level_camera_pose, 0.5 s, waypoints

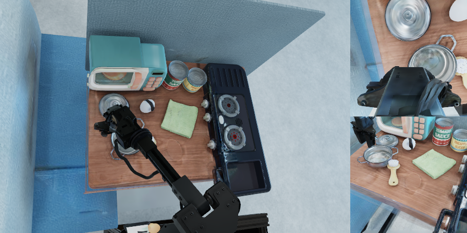R 64 692 187, 0 100 3, 100 0 -4, 29. Camera 752, 31 89 33, 94 -33 0
R516673297500600503600500496029

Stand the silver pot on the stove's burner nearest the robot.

R517678297501600501600499495028
